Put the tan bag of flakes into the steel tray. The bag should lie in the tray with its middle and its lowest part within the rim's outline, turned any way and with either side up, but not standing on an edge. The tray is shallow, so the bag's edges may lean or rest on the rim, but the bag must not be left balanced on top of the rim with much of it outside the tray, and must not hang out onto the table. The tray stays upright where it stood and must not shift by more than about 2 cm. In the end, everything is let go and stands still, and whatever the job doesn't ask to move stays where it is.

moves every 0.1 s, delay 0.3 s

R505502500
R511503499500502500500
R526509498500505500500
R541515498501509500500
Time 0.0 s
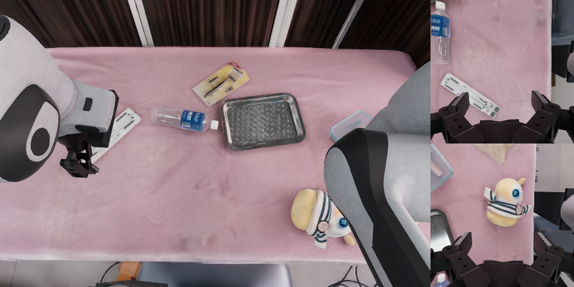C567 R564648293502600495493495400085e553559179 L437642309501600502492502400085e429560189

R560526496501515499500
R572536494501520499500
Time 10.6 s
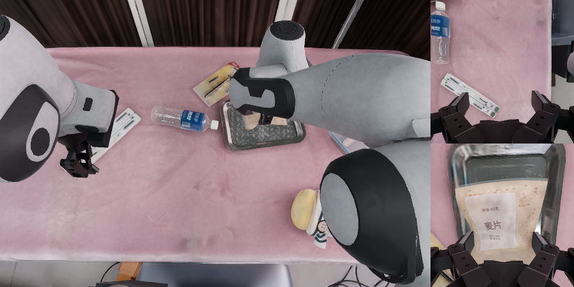C567 R530701365496600500509501400077e551572268 L437642309501600502492502400085e429560189

R505490499500501496490
R504492499
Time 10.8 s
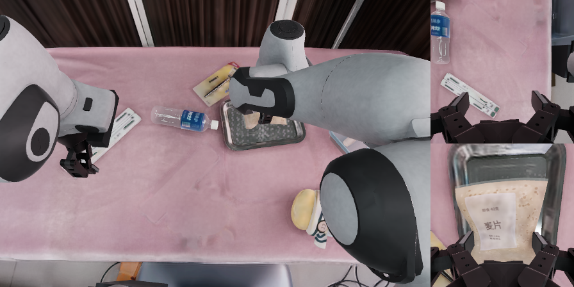C567 R530700365496600500509501400077e551572268 L437642309501600502492502400085e429560189

R504493497
R503495497
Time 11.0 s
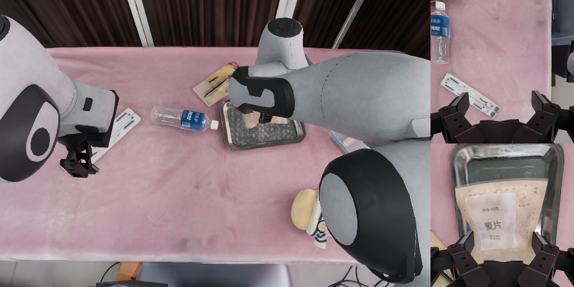C567 R531700365498600500509500400077e551572268 L437642309501600502492502400085e429560189

R502496497
R501498497
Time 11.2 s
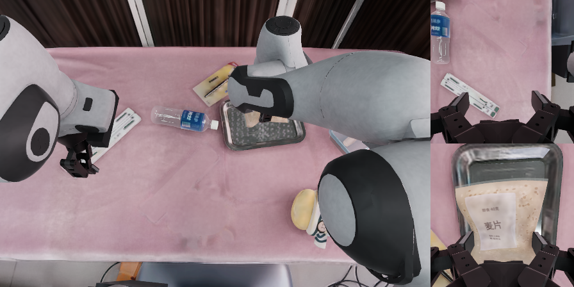C567 R531699366500600500508500400077e551572268 L437642309501600502492502400085e429560189

R501500497
R500501496
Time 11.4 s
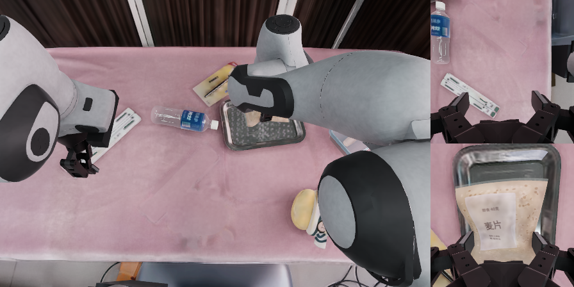C567 R531698366500600500508500400077e551572268 L437642309501600502492502400085e429560189

R500502496
R500501498
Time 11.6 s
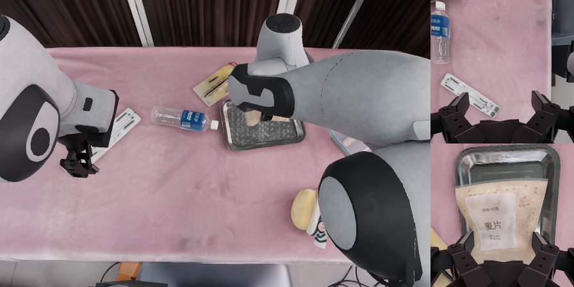C567 R532697366500600500508500400077e551572267 L437642309501600502492502400085e429560189

hold
hold
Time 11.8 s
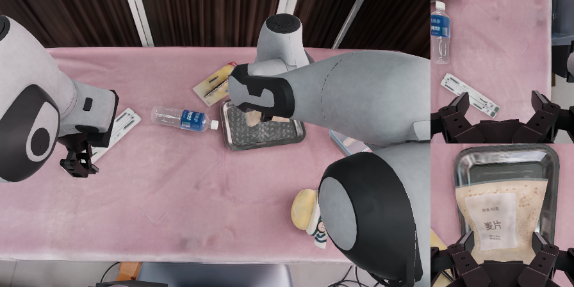C567 R532698365500600500508500400077e551571267 L437642309501600502492502400085e429560189

hold
hold
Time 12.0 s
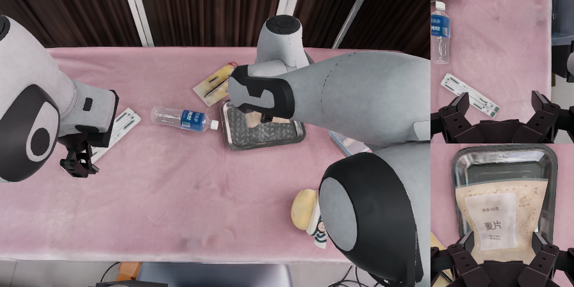C567 R532698365501600499508499400077e551571267 L437642309501600502492502400085e429560189

R499505500
R499510499
R499522498
R499532498
R498539500
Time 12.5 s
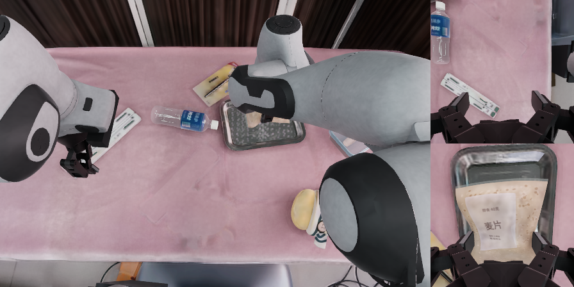C567 R532698364501600499508499400077e551571267 L437642309501600502492502400085e429560189

R498543502
R498540505
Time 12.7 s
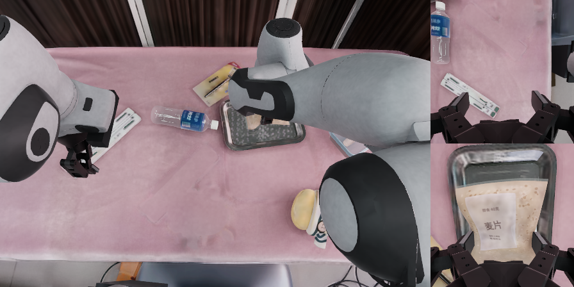C567 R532700363500600500508500400077e551571267 L437642309501600502492502400085e429560189

R499535507
R499526508
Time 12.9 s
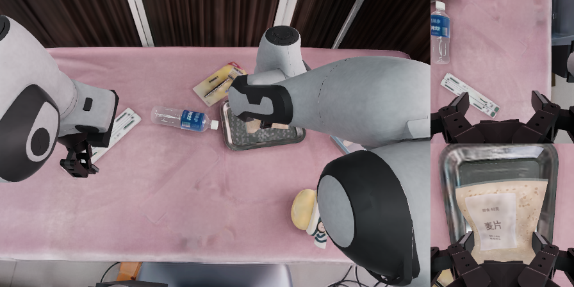C567 R532704362500600500509500400077e550573269 L437642309501600502492502400085e429560189

R499519509
R498513510
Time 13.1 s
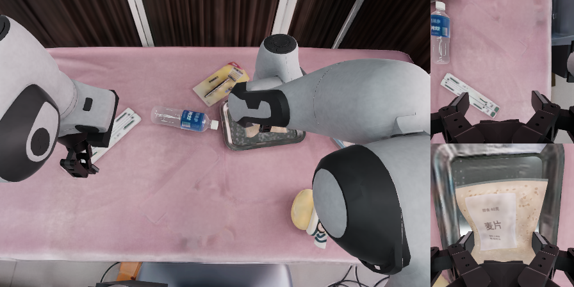C567 R532709361500600499509499400077e550575271 L437642309501600502492502400085e429560189

R498509510
R498508510
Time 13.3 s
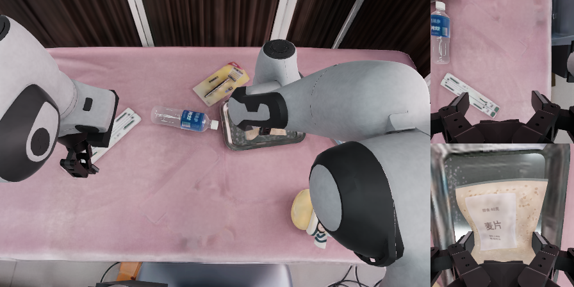C567 R532712361500600499509499400077e550576272 L437642309501600502492502400085e429560189

R498508510
R498508510
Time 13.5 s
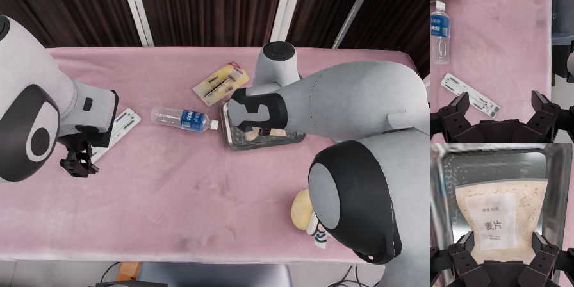C567 R532713361500600499509499400077e550577272 L437642309501600502492502400085e429560189

R499508510
R499508509
R499506508
R499504505
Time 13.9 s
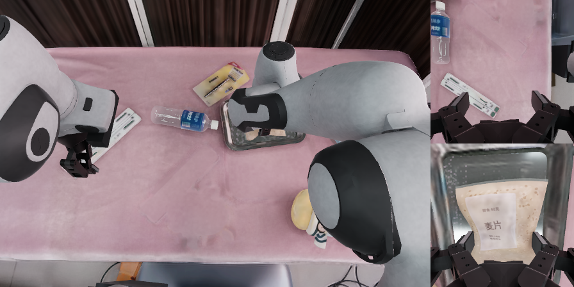C567 R532713361500600500509500400076e550577273 L437642309501600502492502400085e429560189

R499502503
hold
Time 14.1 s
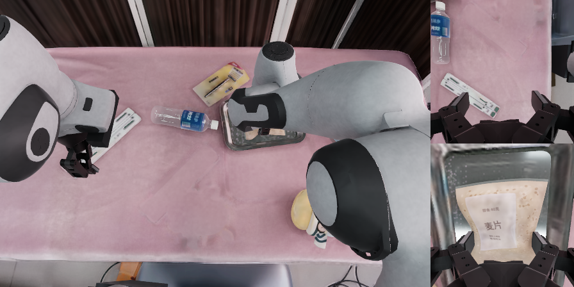C567 R532714362500600500508500400076e550578274 L437642309501600502492502400085e429560189

hold
hold
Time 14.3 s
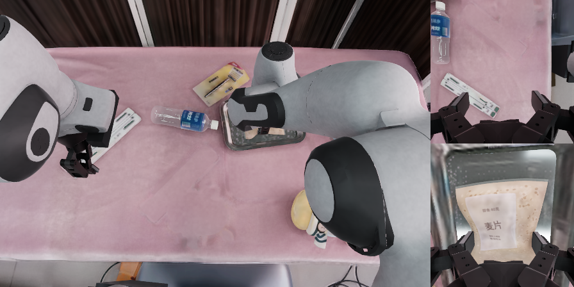C567 R531715363500600500508500400076e550579274 L437642309501600502492502400085e429560189

hold
hold
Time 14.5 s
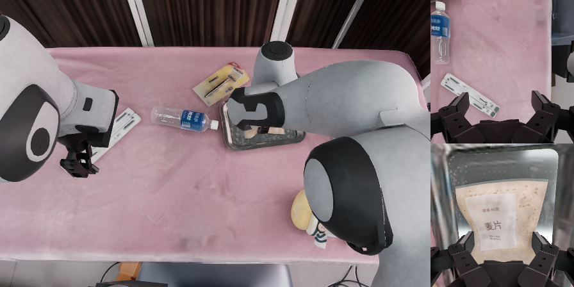C567 R531715364500600500508500400076e550579275 L437642309501600502492502400085e429560189

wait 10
R500499498499500500514
R500499498499500500509
R500498498499500500509
R500497498
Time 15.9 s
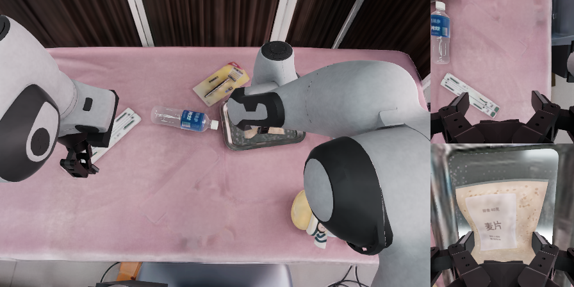C567 R531715364500600500508500400076e550579275 L437642309501600502492502400085e429560189

R500493499
R500489498
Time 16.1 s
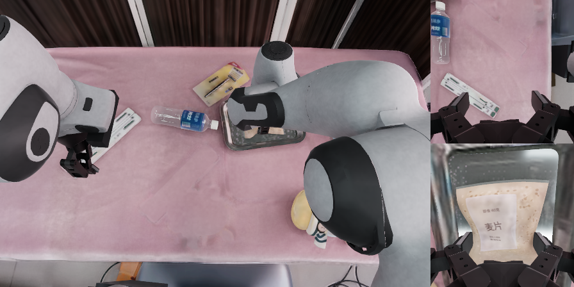C567 R531715364500600500508500400084e550579275 L437642309501600502492502400085e429560189

R501477498
R501464497
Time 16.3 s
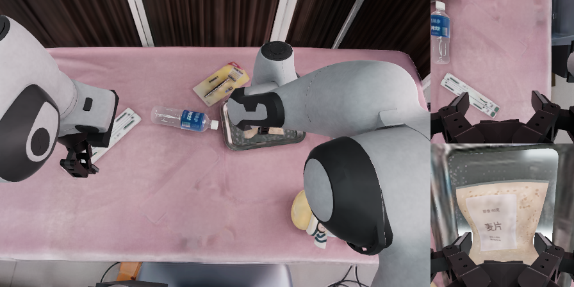C567 R531715364500600500508500400085e550579275 L437642309501600502492502400085e429560189

R501447493
R502434489
R502433482
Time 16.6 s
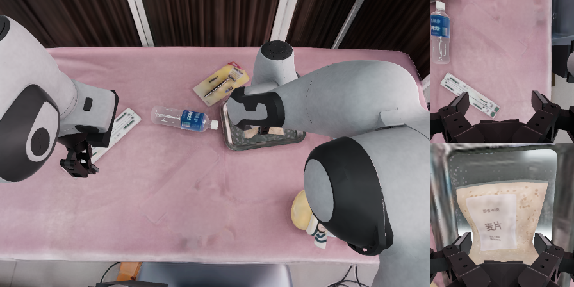C567 R531714364501600500508500400085e550578274 L437642309501600502492502400085e429560189

R502437476
R501453475
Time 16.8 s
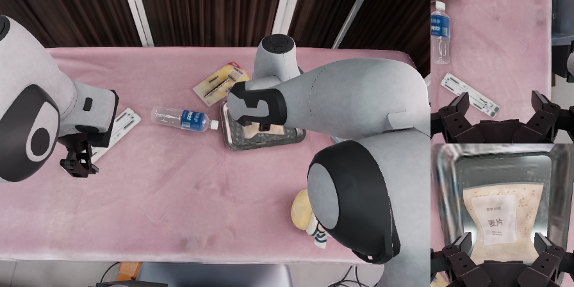C567 R532708364501600500508500400085e550576271 L437642309501600502492502400085e429560189

R501467476
R500481481
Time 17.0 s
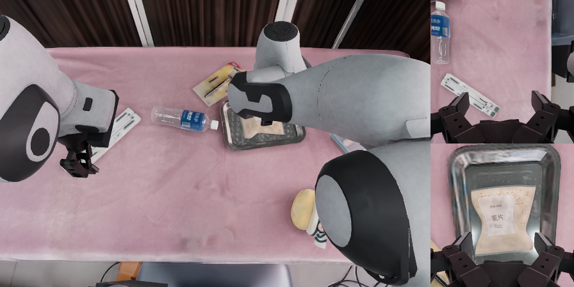C567 R532699364502600500508500400085e550571267 L437642309501600502492502400085e429560189

R500490485
R499494489
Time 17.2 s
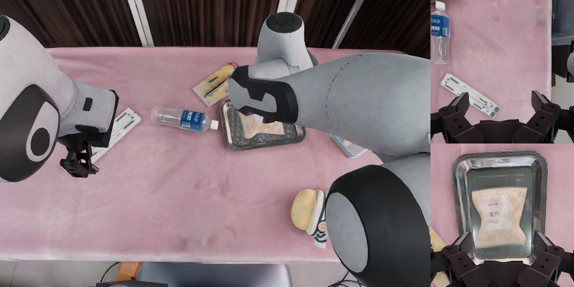C567 R532692362502600501508501400085e551567262 L437642309501600502492502400085e429560189

R499495491499500503500
R498494492
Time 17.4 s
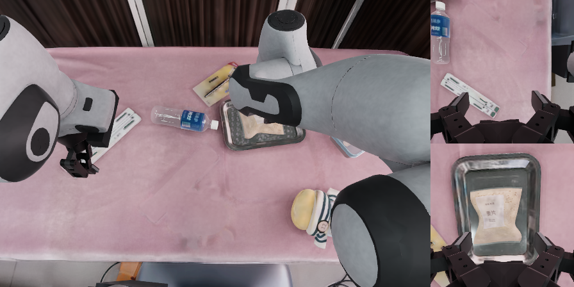C567 R533690360503600501508501400085e551566260 L437642309501600502492502400085e429560189

R498494493
R499494494
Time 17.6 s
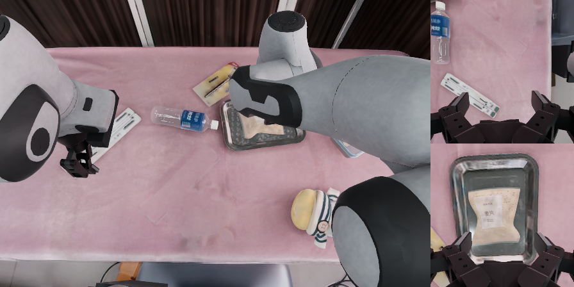C567 R533690359503600500508500400085e551565260 L437642309501600502492502400085e429560189

R501495496
R501497497
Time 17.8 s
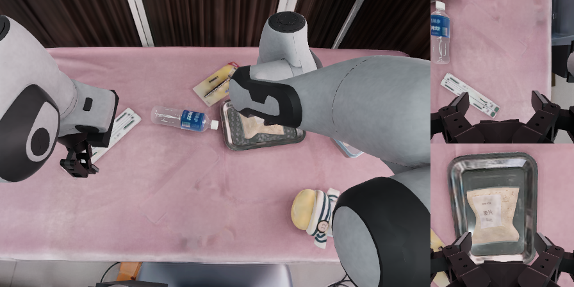C567 R532690359502600500507500400085e551565259 L437642309501600502492502400085e429560189

R501499499
hold
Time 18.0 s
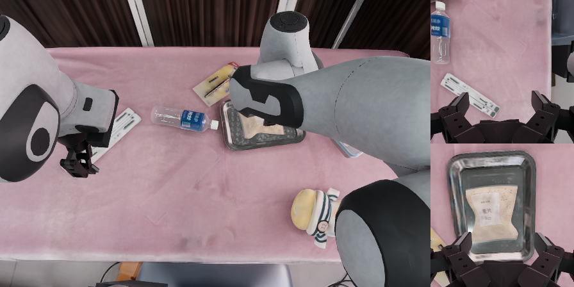C567 R532689358501600500507500400085e551565258 L437642309501600502492502400085e429560189

hold
hold
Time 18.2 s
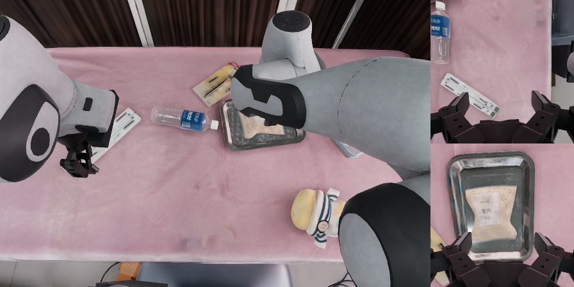C567 R532688357500600500508500400085e552564258 L437642309501600502492502400085e429560189

hold
hold
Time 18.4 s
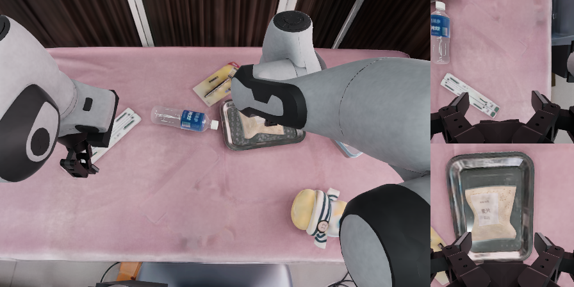C567 R532688357500600500508500400085e552564258 L437642309501600502492502400085e429560189

hold
hold
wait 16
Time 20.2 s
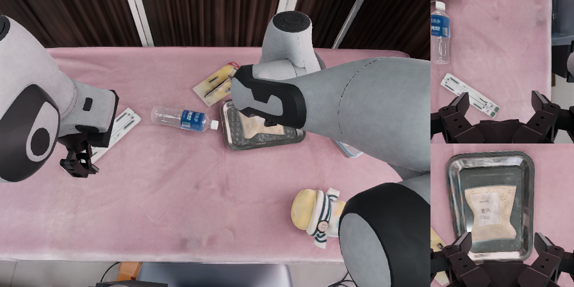C567 R532688357500600500508500400085e552564258 L437642309501600502492502400085e429560189

hold
hold
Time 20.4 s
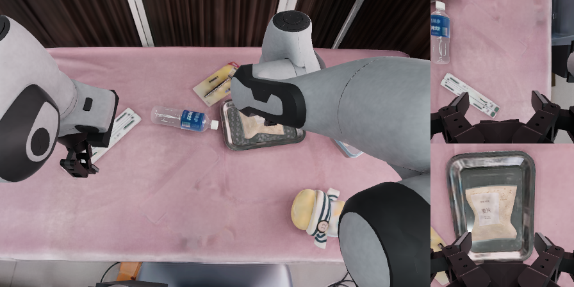C567 R532688358500600500508500400085e552564258 L437642309501600502492502400085e429560189

done
